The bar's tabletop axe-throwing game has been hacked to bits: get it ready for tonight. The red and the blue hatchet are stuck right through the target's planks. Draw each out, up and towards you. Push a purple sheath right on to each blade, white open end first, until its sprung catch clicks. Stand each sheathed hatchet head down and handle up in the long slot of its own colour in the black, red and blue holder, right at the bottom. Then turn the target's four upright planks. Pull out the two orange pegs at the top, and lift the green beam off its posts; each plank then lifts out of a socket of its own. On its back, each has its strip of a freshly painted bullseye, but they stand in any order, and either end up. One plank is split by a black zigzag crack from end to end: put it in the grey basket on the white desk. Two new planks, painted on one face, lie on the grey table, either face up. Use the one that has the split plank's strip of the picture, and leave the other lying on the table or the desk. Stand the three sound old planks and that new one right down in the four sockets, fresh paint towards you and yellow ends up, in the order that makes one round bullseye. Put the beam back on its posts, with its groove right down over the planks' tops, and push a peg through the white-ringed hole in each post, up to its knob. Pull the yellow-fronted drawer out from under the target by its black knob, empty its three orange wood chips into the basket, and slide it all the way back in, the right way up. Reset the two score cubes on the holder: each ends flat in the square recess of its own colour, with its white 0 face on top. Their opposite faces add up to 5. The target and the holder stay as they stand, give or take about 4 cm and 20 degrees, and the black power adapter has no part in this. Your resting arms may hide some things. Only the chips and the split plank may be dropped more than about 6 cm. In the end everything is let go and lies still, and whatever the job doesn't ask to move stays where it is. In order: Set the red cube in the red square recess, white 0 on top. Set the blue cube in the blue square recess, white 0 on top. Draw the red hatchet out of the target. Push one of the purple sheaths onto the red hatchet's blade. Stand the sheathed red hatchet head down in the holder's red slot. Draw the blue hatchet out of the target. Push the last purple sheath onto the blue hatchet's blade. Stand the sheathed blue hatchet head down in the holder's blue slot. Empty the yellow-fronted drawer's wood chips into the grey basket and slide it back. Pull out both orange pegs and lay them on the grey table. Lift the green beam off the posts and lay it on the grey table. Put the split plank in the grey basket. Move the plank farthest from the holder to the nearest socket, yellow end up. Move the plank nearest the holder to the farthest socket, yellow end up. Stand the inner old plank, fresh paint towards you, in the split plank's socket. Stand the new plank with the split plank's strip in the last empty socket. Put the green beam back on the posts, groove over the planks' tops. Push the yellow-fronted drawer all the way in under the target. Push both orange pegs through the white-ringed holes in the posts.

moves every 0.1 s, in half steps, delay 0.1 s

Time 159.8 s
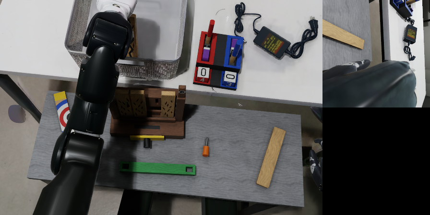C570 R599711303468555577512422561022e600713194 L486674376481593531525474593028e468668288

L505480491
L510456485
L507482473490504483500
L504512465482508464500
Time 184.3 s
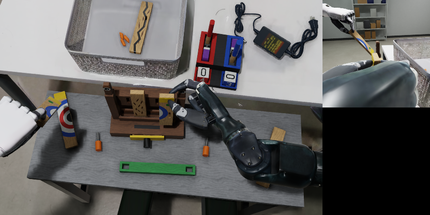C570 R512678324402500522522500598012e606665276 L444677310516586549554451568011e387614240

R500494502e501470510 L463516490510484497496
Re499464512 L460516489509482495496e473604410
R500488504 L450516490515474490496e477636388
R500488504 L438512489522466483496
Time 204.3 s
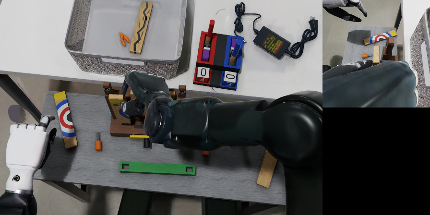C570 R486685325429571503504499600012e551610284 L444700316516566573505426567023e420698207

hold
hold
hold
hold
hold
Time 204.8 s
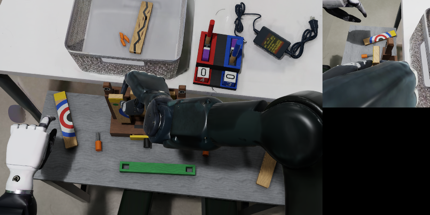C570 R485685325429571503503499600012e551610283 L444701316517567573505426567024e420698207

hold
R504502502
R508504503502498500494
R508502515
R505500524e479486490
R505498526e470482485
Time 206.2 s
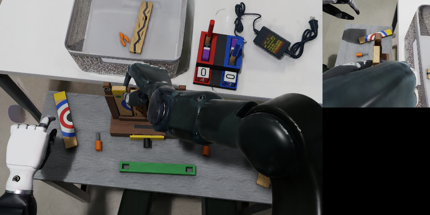C570 R487687331429571502502499600012e544607281 L444701316517567573505426567024e420698207

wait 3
R502500500
R504500498502502498494
R504502500
R502506500
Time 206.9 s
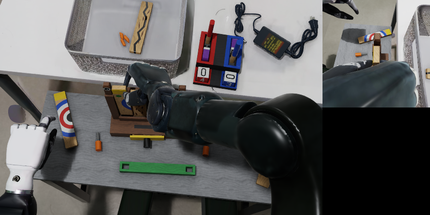C570 R487687331429571504503498600012e544608281 L444701316517567573505426567024e420698207

R500508500
R500510500
R502510500
R502510500
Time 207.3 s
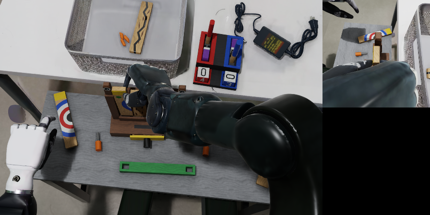C570 R487688331430571503503498600012e543608281 L444701316517567573505426567024e420698207

R502510500
R500510500
R502514500
R502518500
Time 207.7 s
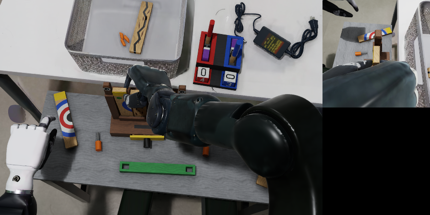C570 R487690331430571504503498600012e543609281 L444701316517567573505426567024e420698207

R502520500
R502516498
R500514498
R498512498
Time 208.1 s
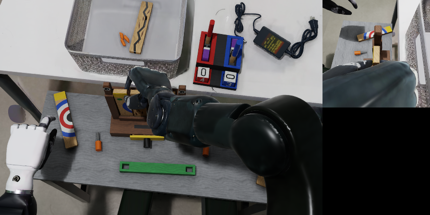C570 R487692331430571504504498600011e543611282 L444701316517567573505426567024e420698207

R498510498
R500506496
R500504498
hold
R500502498500500502526
R500504498500498502526
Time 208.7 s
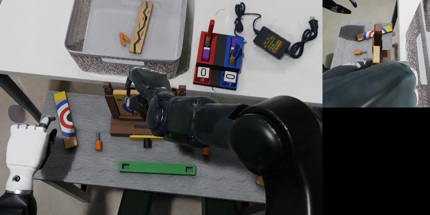C570 R487693331430571504504498600013e543612282 L444701316517567573505426567024e420698207

R500502500500500500514
R502500500500500500505
hold
hold
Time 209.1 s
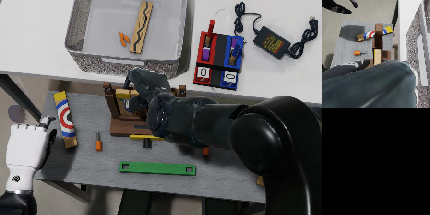C570 R486693331429570504503498600025e543611282 L444701316517567573505426567024e420698207

hold
R502498502
R502498504
R502476502
R502454498498500500500
R506450501506494499500
R511456511514488500500
R517480510514486500500
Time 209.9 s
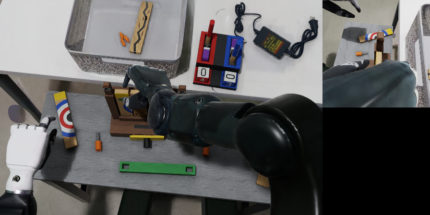C570 R487687331429571502498495600025e545608281 L444701316517567573505426567024e420698207

R519496506514488500500
R517504504512488501500
R514510500510488501500
R516512502512490503500
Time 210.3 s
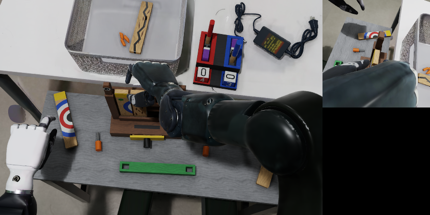C570 R489686332429571503488484598025e548607282 L444701316517567573505426567024e420698207

R512510501506494501500e528518513
R508508499e521512510
R506504503
R504502504
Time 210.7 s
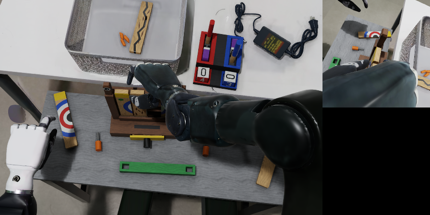C570 R490687331428570502485481597025e550609283 L444701316517567573505426567024e420698207

hold
hold
R502510500
R502516502
R500518500
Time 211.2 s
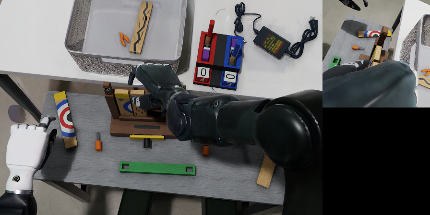C570 R491689331429570502485482597025e551610283 L444701316517567573505426567024e420698207

R498518500
R498514500e511522509
R498514500502500500500e513522511
R504516504
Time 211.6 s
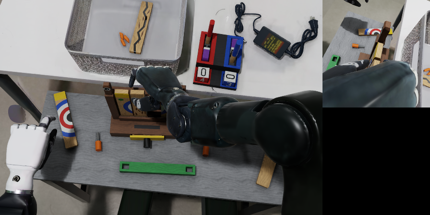C570 R490691331429570502484482597025e551613284 L444701316517567573505426567024e420698207

R507512505
R502504504
hold
R500498502502502502471
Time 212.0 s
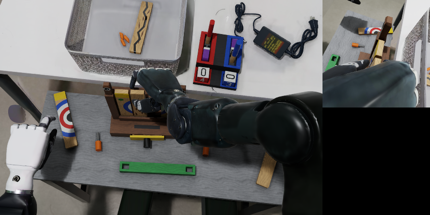C570 R491693331429570502485482597025e552615285 L444701316517567573505426567024e420698207

R500498502500502502471
R500500500500500500493
R500500500500500500493
R500500500500500500493
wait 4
R498476500
R498452498
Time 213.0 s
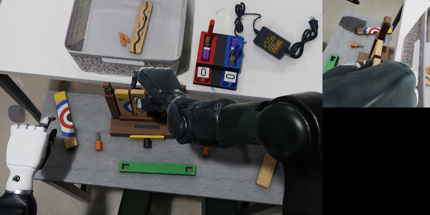C570 R491693332429570503486481597012e553614285 L444701316517567573505426567024e420698207

R500446502
R500452504
R500470482
R495480458
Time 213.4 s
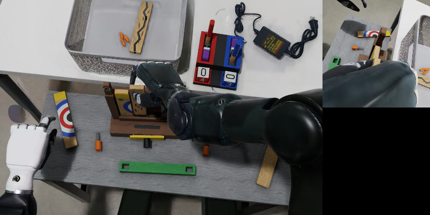C570 R491685330428570503486481597012e553608283 L444701316517567573505426567024e420698207

R484476446501494506493
R475466444499488510493
R460438448497476525493
R442412450496464537493
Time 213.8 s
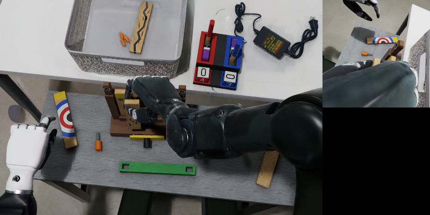C570 R486680318423564494478483596012e556604282 L444701316517567573505426567024e420698207

R450394450497456543493
R465388446501454542493
R491386443505452542493
R509388439509450539493e608536513
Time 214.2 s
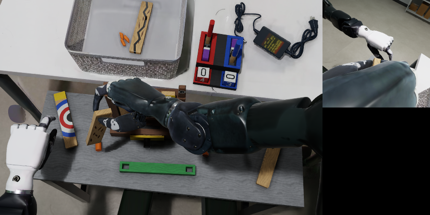C570 R475658304416540464451472582012e567604282 L444701316517567573505426567024e420698207

R541396441515452539493e626554511
R573412453517458540493
R604446460528464533493
R615454452540464532493e646622489
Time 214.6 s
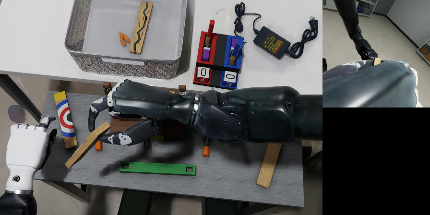C570 R484640288427530439434445551012e588614283 L444701316517567573505426567024e420698207

R629488469541478527493e654656476
R640528494539496526493
R634558506540512517493
R624562510540520515493e597696416
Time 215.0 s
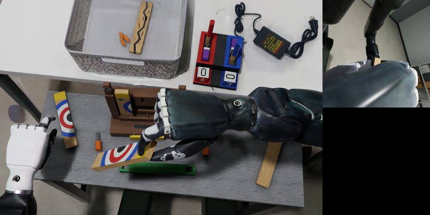C570 R506637282429542444441420515012e611638276 L444701316517567573505426567024e420698207

R611548521536536516493e586658405
R603534534533550522493
R602512542526554519493
R598484549524556517493
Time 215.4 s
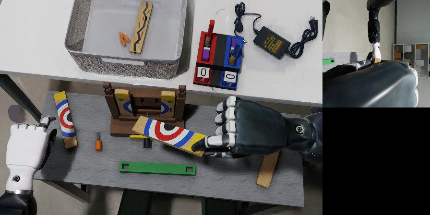C570 R525640287413543479455411505012e626659261 L444701316517567573505426567024e420698207

R586490544521548506493
R572510534513536494493
R547518523505524491493
R528512513504514496493
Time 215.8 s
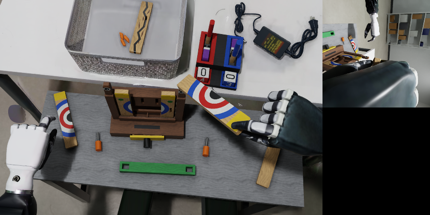C570 R539639295411544508456410506012e635660250 L444701316517567573505426567024e420698207

R512506503
R504500500
hold
hold
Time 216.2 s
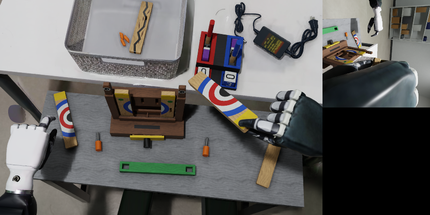C570 R540640295411545510455411506012e636660248 L444701316517567573505426567024e420698207

hold
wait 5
R500488502491494511493 L516484516501502492500
R500478504483488524493 L532470532502506484500
R513464494478478537493 L550440548509512477500
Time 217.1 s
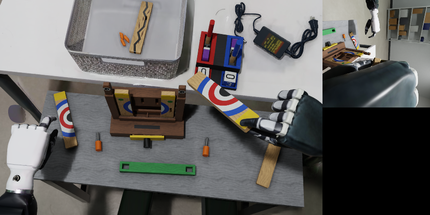C570 R541637295408538505462408509012e636661248 L446700317521567571502427568024e421698210

R520458482475470545493 L560414561513514474500e529518577
R519474490484480532493 L566400563513516472500e533516589
R512494499492490515493 L570390560512518468500
R512494499492490515493 L569398552509520471505
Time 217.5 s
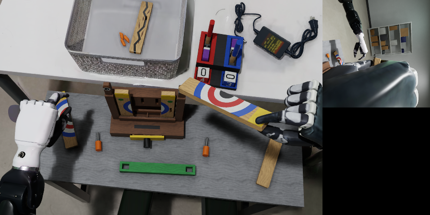C570 R544630292402517490482403515012e630669249 L458684328541557571494423564024e425700224

R514498498488484520493 L566406545505522473505
R519512540470484538493e329678532 L573412536503524473500
R521516580454484554493 L576414531501524476500e542496584
R514516587455492550493 L593416521497530474500e552492586
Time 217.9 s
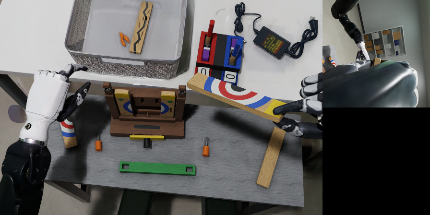C570 R551628300402496482498404529012e614689252 L472668334562548563491425566026e429699240

R507516576465500530493 L607412516497536472500
R513514557473500523493e449526510 L613414505497538478505
R516516548476498521493e449526508 L614418497496538482505
R510516531482494520493 L617424484496540484500
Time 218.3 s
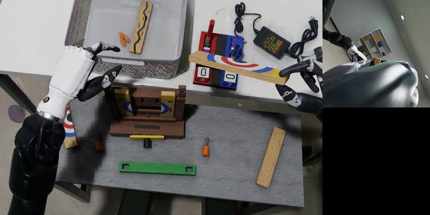C570 R555631313404476487515413547012e604696253 L492654335582538542497430571028e439696254

R506518517486494518493 L618428478498540486500e570478568
R503510508491496509493 L608440475499534488500e573484554
R498506502e470514504 L601446472501530490500
Re466512506 L574466481501520494500
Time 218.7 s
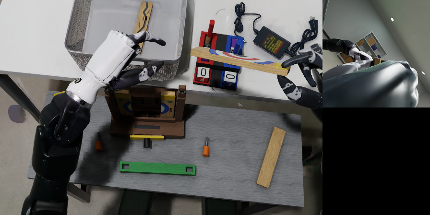C570 R557633316406468488521418554012e599699254 L512643330593532521508430571028e449693265

R492500497 L553484490502512498500
R488502497 L528494497500506500500
R494500497 L512496499e517500504
L504496500e512502501
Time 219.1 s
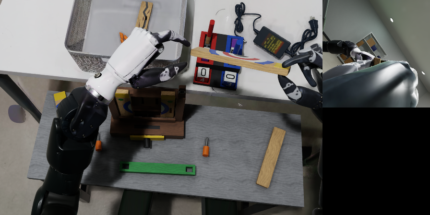C570 R556633316406467487521419554012e596700254 L519641329594531515512431571028e454692267

L504496500
hold
hold
hold
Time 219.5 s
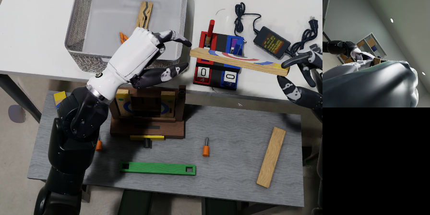C570 R556633315406467487520419554012e596700254 L519641329594531515512431571028e455692267

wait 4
L499504506504500496500
L497508512507500491500
L497510512505500491500
L499510508501500494500
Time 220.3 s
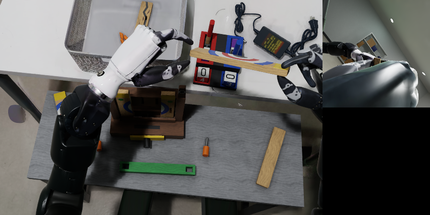C570 R556633315406468487520419554012e596700254 L520641330595528516511427567028e456692267

L511508505
L519506504
L520504502
L518504502
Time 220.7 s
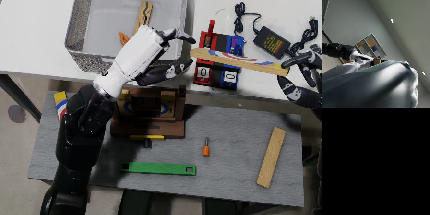C570 R556633315406468487520419554012e596700254 L522642331595526515509427568028e458693267

L514504502
L514504502
L514502502
L514502502
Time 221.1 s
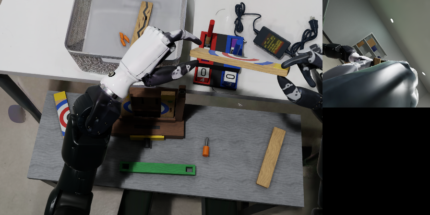C570 R556633315406468487520419554012e596700254 L525644331595526515509427568028e460694266

L508500501
hold
L500498502502500500468
L500498502502500500468
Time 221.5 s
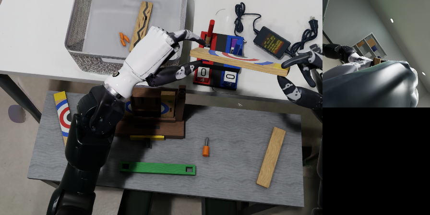C570 R556633315406468487520419554012e596700254 L526644331595526515509427568011e461694266

L498498502500498498495
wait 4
R500498498
hold
Re488502503
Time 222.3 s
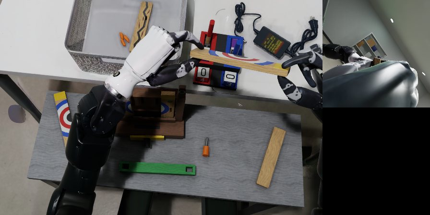C570 R556633315406468487520419554012e595700254 L526643331595526515509427567011e461693267

Re482504504
hold
L500500514504492498496
L501500528507482493496
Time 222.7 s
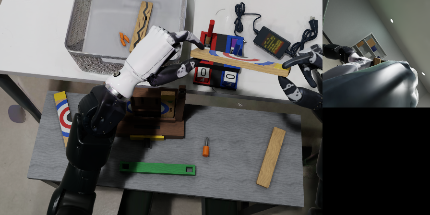C570 R556633315406467487521419554012e593701255 L526643332595525517508426567011e462694266

R500502502500500500525e477504507 L502498530509476491496
R500502502500500500525e473506507 L501496528511476489496
R496500500500498502513 L497496525513476488496
R496502500 L496500519515478490496
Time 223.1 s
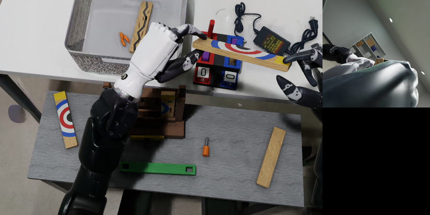C570 R556633316407466487521419555025e592701255 L527642336592518534493420559011e468696263

R522510501 L493504507521474487496
R545516503 L488506497527470487496
R539520507491494509500e488506497 L482516488524470485496
R528522515478486521500e468514498 L476520485522472485496e497522460
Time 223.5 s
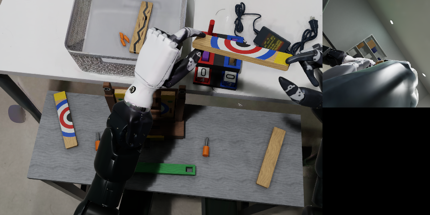C570 R561634315407465485521419555026e590701255 L525641337583501555475412540011e472699258

R492524521466476532506 L482522480521476487496e488518469
R471526524458470537506 L486522482521476491496
R459528525454468536508 L484516486521476491496
R451534526452468534507 L488510483519480492496
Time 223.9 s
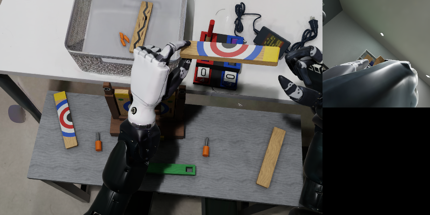C570 R557638320422441481523444580030e583704254 L519644334570483569461410517011e473702252

R440538523451468530509 L496504480515488494496e490502497
R434540522449468528508 L500504482512494497496e478502503
R426540519447468526514 L503506492506498503496
R419540516446470524512 L502506500
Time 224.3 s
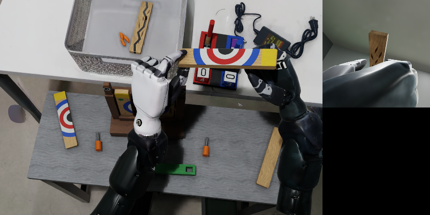C570 R544645325438422490510480598040e573708251 L519644330565474572457410506011e473702251

R438524517459482531511e453512481
R458506521470496538508e450508484
R476496519481502524505 Le483498508
R483486512487502514500 Le481498510
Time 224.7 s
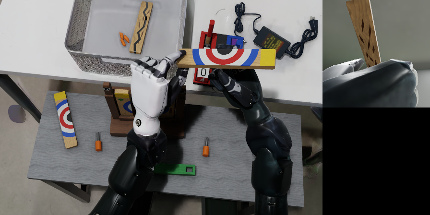C570 R534648329454411506504505600047e564709249 L519644330565475572457410506011e472702251

R491486505497500506500
R498494502e508498503
R504496502e514500502
R509500505
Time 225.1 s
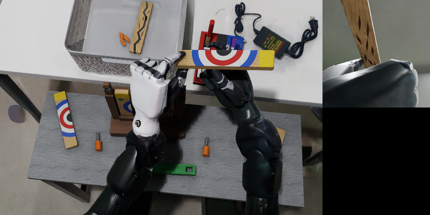C570 R530646328457410507502506600047e561709249 L519645330565475572458409506011e470702252

R511500505
R508500503
R504500502
hold
